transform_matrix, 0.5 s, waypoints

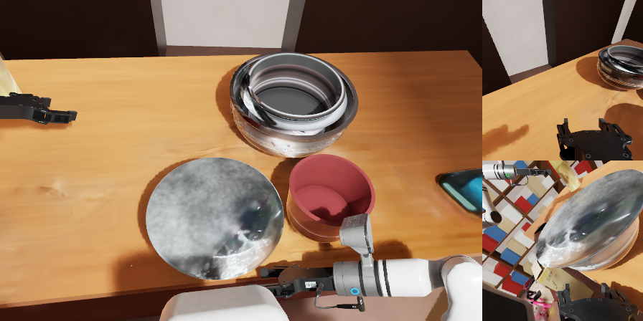R 219 -72 53, 15 87 -47, 64 -45 -62, 61. L 497 312 226, 65 -41 -64, -53 -85 0, 62. Camera 17 18 686, 61 -8 -79, -5 -100 6
right matrix: 0.752 0.642 0.150 0.219 0.209 -0.448 0.869 -0.072 0.625 -0.623 -0.471 0.053; gripper: 0.061
left matrix: 0.543 -0.533 0.649 0.497 -0.345 -0.846 -0.407 0.312 0.766 -0.003 -0.643 0.226; gripper: 0.062

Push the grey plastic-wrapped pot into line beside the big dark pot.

right matrix: 0.751 0.632 0.190 0.254 0.183 -0.476 0.860 -0.040 0.634 -0.611 -0.473 0.054; gripper: 0.062
left matrix: 0.543 -0.532 0.650 0.497 -0.345 -0.847 -0.405 0.312 0.766 -0.004 -0.643 0.226
